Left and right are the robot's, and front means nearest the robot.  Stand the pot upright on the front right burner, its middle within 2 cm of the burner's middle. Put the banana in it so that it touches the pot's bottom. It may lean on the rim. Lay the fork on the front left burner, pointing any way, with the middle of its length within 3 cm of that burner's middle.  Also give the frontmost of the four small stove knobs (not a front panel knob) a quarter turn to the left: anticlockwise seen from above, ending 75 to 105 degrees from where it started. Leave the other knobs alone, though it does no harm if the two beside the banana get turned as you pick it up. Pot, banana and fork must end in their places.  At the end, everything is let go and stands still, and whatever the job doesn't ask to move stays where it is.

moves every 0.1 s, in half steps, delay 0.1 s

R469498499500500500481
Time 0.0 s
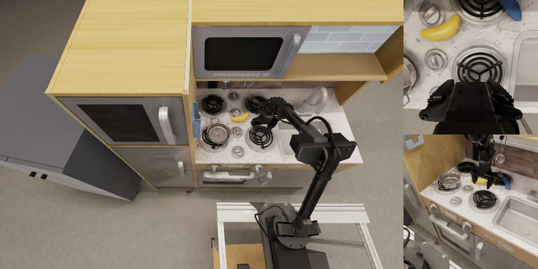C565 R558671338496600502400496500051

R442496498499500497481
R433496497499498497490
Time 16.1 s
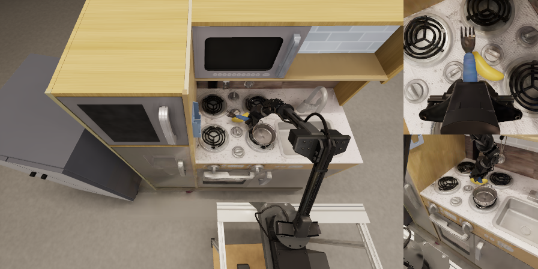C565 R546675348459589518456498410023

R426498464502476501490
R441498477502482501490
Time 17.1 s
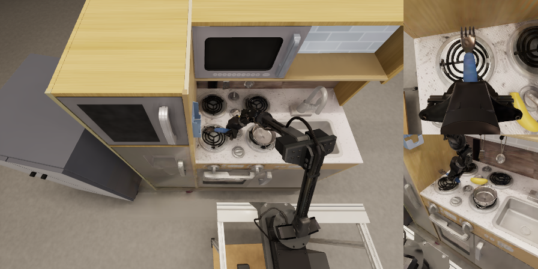C565 R524676336454588509483501402023

R480528487497490501490
R482524491499492502490
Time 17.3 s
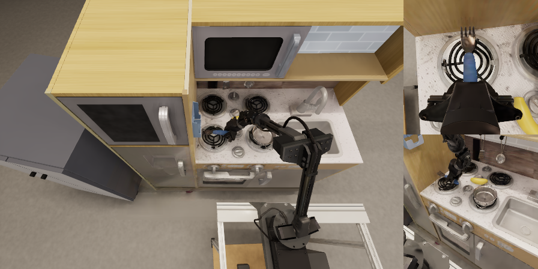C565 R523679335454588507486501401023

R487518494
R489518498
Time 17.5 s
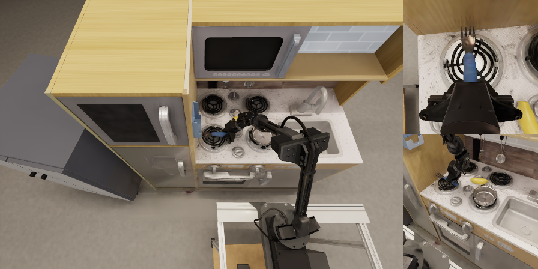C565 R522680334453588505489500401023

R493520503
R493524503
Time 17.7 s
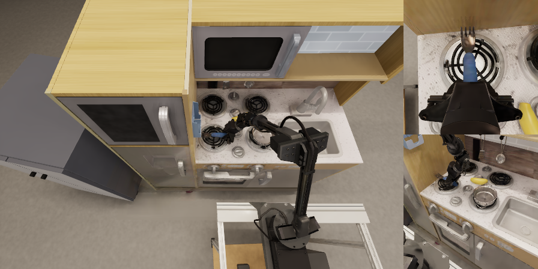C565 R522681334453588505489500401023

R493520503
R494514501500500500514
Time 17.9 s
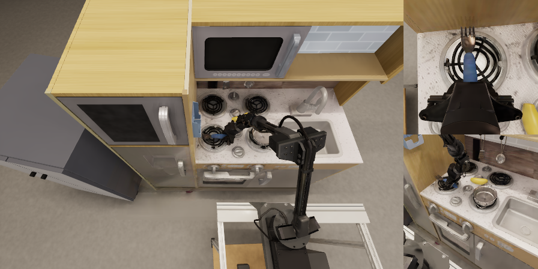C565 R522683334453588504489499401023

R493508503500500500510
R493506503502500501508
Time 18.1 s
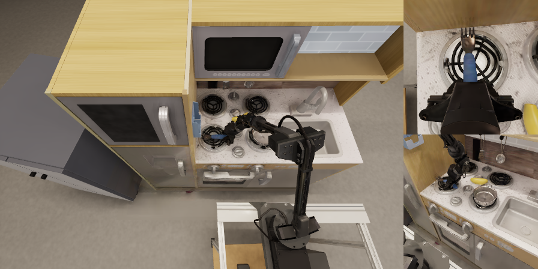C565 R522683334453588504489499401029

R494506501
R494508501
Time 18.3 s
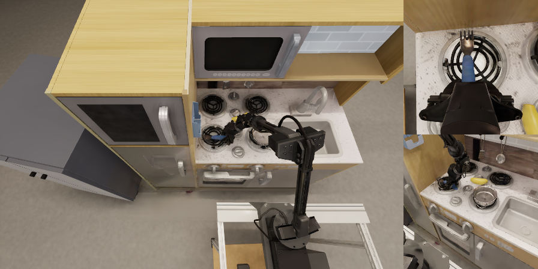C565 R521683334453588505489499401033

R496508500
R496504500
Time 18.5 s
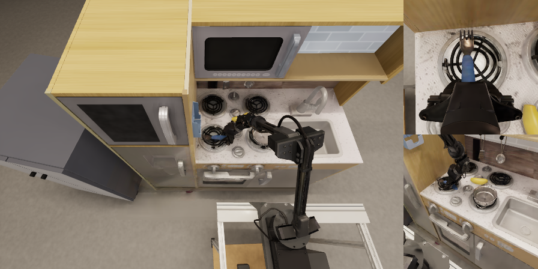C565 R521684334453588504489499401033

hold
hold
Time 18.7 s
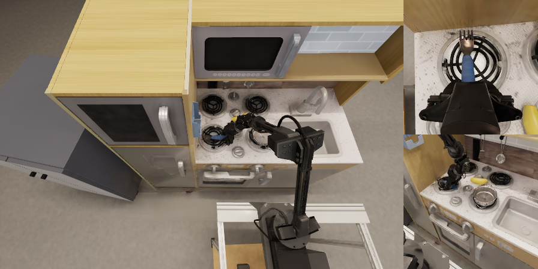C565 R521684334453588505489499401033

hold
hold
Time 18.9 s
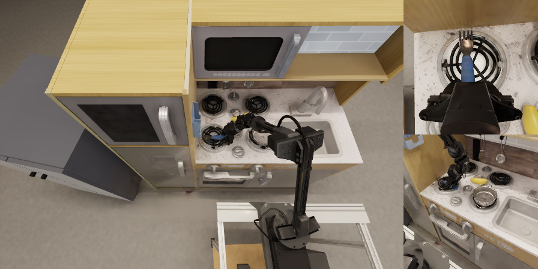C565 R521684334453588505489499401033

R499482494
R500464488
R504458500505492492513
R509460515515484484513
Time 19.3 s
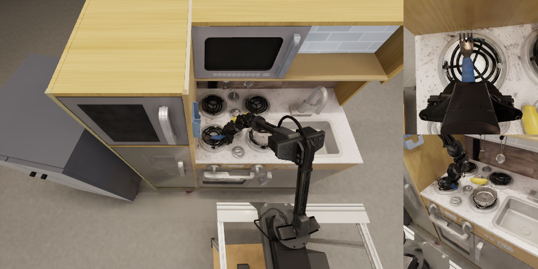C565 R521682334454588505489500401036

R528468530517480480507
R546474539519478479500
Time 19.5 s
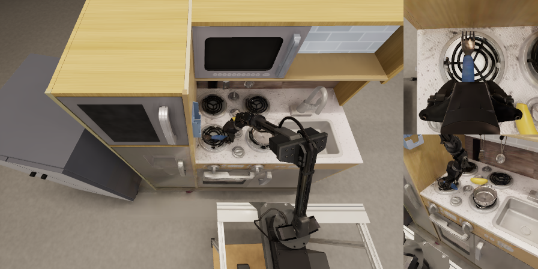C565 R522680335459591506496505400045

R560482548516482479500
R565490551515484481500
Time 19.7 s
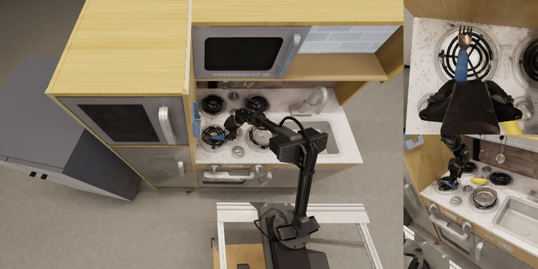C565 R525678338465593508506511401045

R553496536509492487500
R555498533504494486500
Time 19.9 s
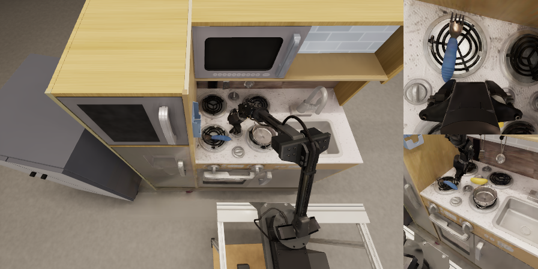C565 R529676344470594513512517402045

R558498540506488483500
R551498535506492487500
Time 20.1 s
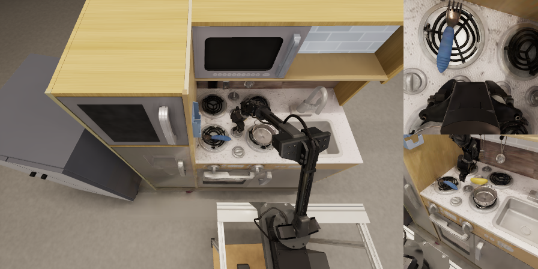C565 R533676347474596514518519403045

R547502528504492486500
R546504525504488483500
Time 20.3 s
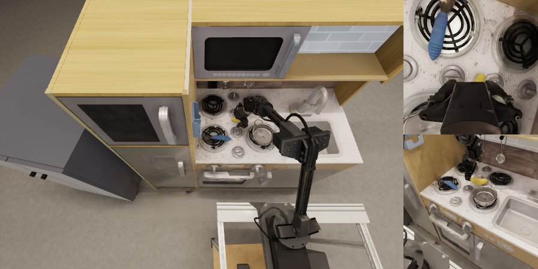C565 R537676351477596516522521405045

R540502523504490486500
R532500516502494489500
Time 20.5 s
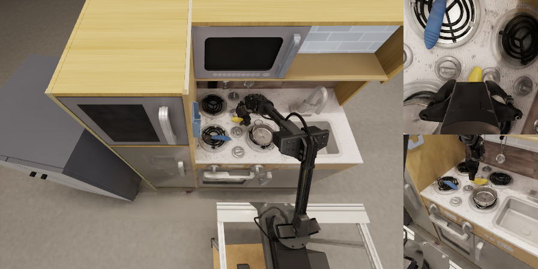C565 R539676353481597517528522406045

R522504514504490483500
R515506514506486480500
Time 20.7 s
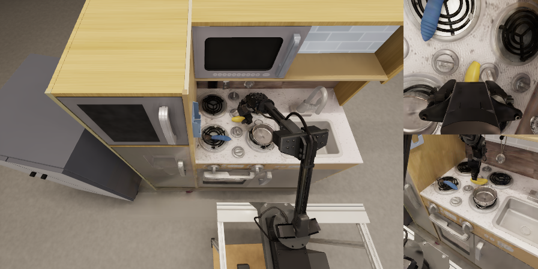C565 R542677355485597518531522408045

R506506509503490488500
R504508505502496494500
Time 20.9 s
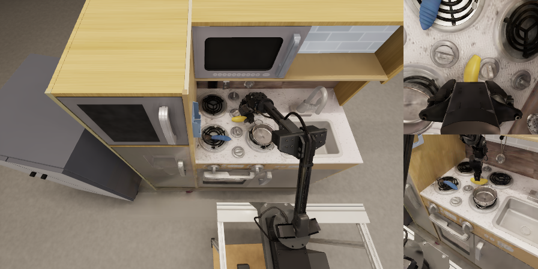C565 R543678356490598518536521409045

R503510502
R505512503
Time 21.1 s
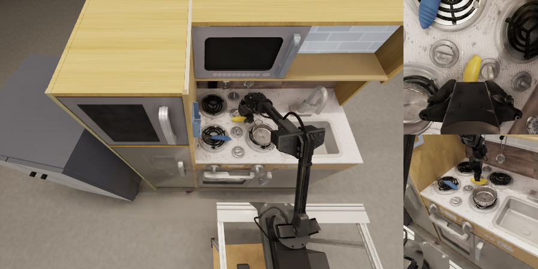C565 R543679356490598518537520410045

R507512504
R507506504
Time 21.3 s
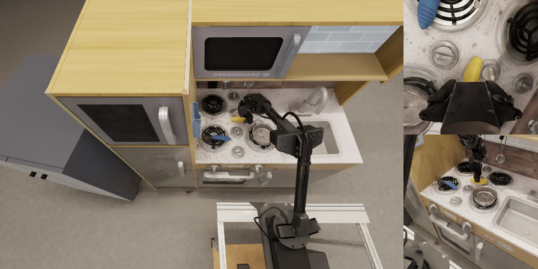C565 R543680356491598518538520410045

R506502502
R506496502
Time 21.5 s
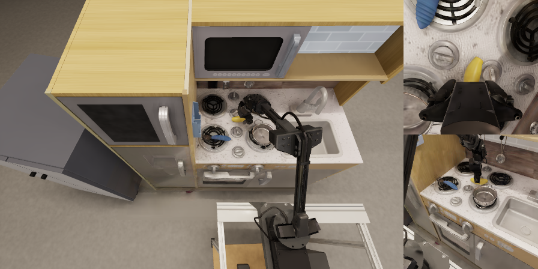C565 R543681356491598518538520410045

R506496502
R508496503
R506496502
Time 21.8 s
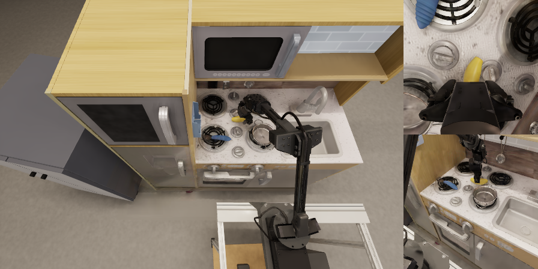C565 R543681357491598518538520410045

R504498500
R504498500
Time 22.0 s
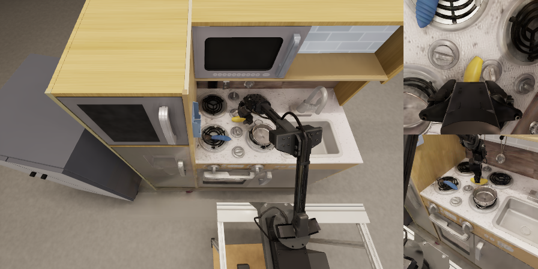C565 R543681357491598518538520410045

R503496502
hold
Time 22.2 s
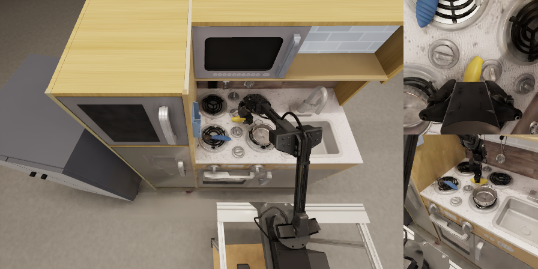C565 R543681357491598518538520410045

R501520506
R499544509
R498550506
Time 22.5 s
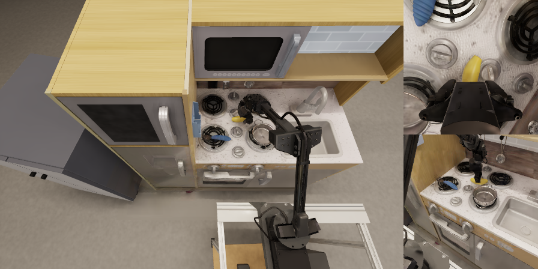C565 R543682358491598520538521410045

R497544501
R497524501497502501460
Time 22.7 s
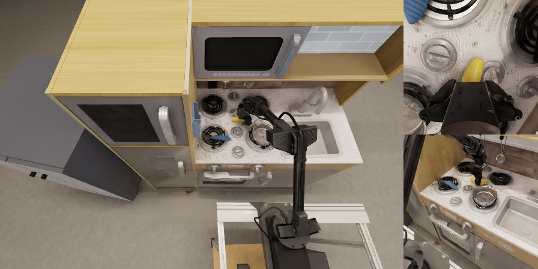C565 R543687358492598519538521410045

R497510501499500502460
R497506498499500502469
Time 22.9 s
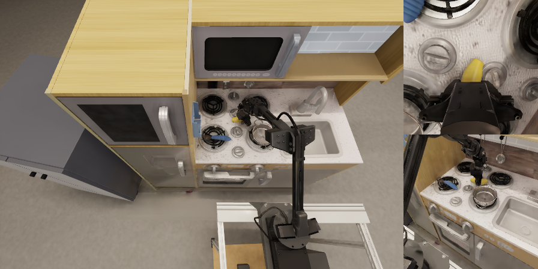C565 R543688358492598519538520410030

R498504499499502502472
R498504499500500500472
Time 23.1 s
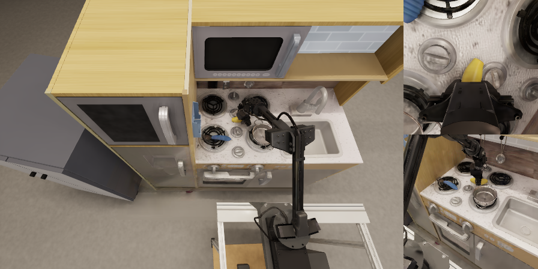C565 R543688358492598519538520410028

R498504499500500500472
R500470496
R504434493
R504404500
R501380510
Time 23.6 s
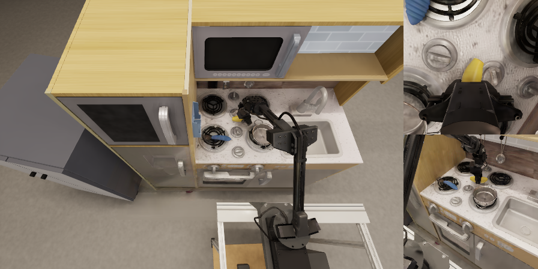C565 R543683358492598518539519410028

R500420507
R503462507
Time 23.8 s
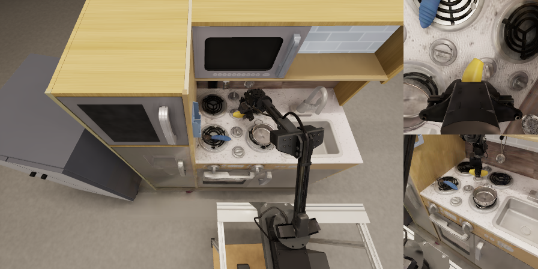C565 R543674358491598517539519410028

R503488499
R503492499
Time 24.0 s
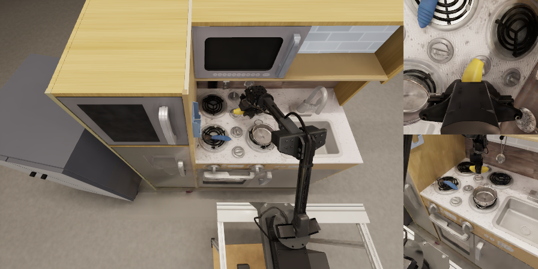C565 R543672359491598519539521410027

R503492499
R503494499
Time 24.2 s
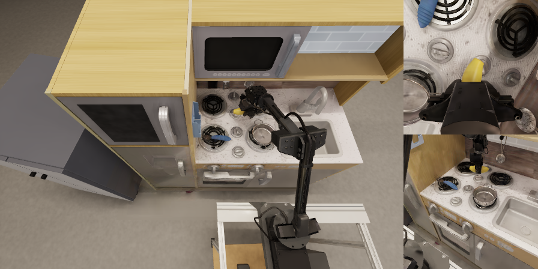C565 R543672358491598519539521410027

R502492501
R503496499
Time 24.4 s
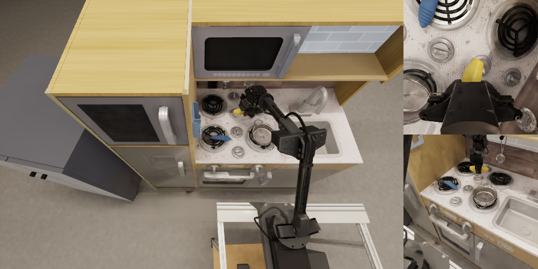C565 R543672358491598518539520410027

hold
hold
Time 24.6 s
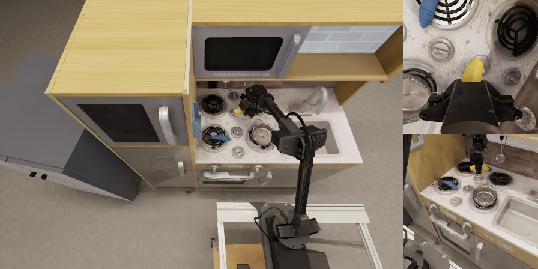C565 R543671358491598519539521410027

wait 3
R520504477491502506490
R537504453484502514490
